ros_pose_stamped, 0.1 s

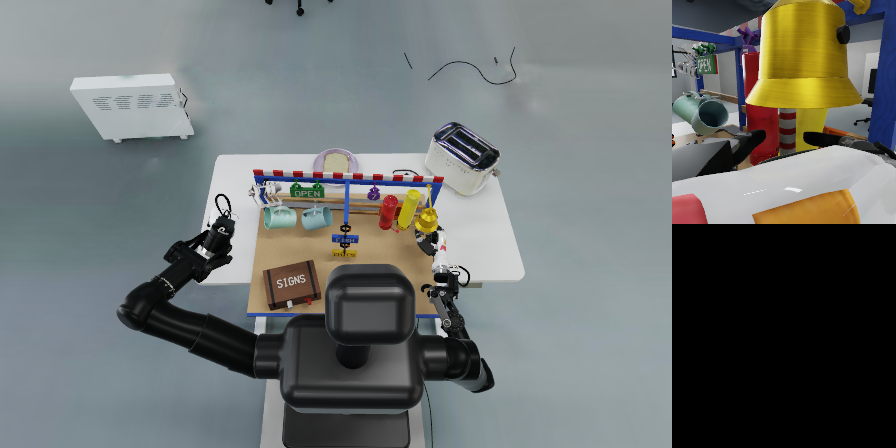R 475 -241 191, 70 69 17, 70 -71 1, 31, tips -44 118 188, -51 177 199, -51 123 149, -71 125 142, -93 128 136. L 378 392 247, -20 4 -98, 96 20 -19, 60, tips -1 124 174, 2 205 183, 17 140 131, 32 150 122, 53 158 115. Camera -172 33 1299, 51 1 -86, 3 -100 0
right_pose: {position: {x: 0.4746, y: -0.2414, z: 0.1913}, orientation: {x: -0.594, y: -0.247, z: -0.708, w: 0.290}}
right_gripper: {position: 0.0314}
right_thumb: {thumb_x: -0.0442, thumb_y: 0.1177, thumb_z: 0.1880}
right_index: {index_x: -0.0511, index_y: 0.1768, index_z: 0.1989}
right_middle: {middle_x: -0.0511, middle_y: 0.1231, middle_z: 0.1486}
right_ring: {ring_x: -0.0714, ring_y: 0.1245, ring_z: 0.1420}
right_little: {little_x: -0.0927, little_y: 0.1281, little_z: 0.1358}
left_pose: {position: {x: 0.3784, y: 0.3917, z: 0.2468}, orientation: {x: -0.630, y: -0.770, z: 0.049, w: 0.090}}
left_gripper: {position: 0.0604}
left_thumb: {thumb_x: -0.0009, thumb_y: 0.1239, thumb_z: 0.1735}
left_index: {index_x: 0.0017, index_y: 0.2049, index_z: 0.1829}
left_middle: {middle_x: 0.0166, middle_y: 0.1401, middle_z: 0.1312}
left_ring: {ring_x: 0.0319, ring_y: 0.1495, ring_z: 0.1216}
left_little: {little_x: 0.0526, little_y: 0.1584, little_z: 0.1151}

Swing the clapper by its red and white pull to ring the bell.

right_pose: {position: {x: 0.4752, y: -0.2407, z: 0.1929}, orientation: {x: -0.593, y: -0.248, z: -0.709, w: 0.291}}
right_gripper: {position: 0.0338}
right_thumb: {thumb_x: -0.0441, thumb_y: 0.1182, thumb_z: 0.1879}
right_index: {index_x: -0.0511, index_y: 0.1762, index_z: 0.1989}
left_pose: {position: {x: 0.3784, y: 0.3919, z: 0.2469}, orientation: {x: -0.631, y: -0.769, z: 0.049, w: 0.090}}
left_gripper: {position: 0.0629}
left_thumb: {thumb_x: -0.0009, thumb_y: 0.1242, thumb_z: 0.1735}
left_index: {index_x: 0.0018, index_y: 0.2042, index_z: 0.1830}
left_little: {little_x: 0.0525, little_y: 0.1584, little_z: 0.1151}
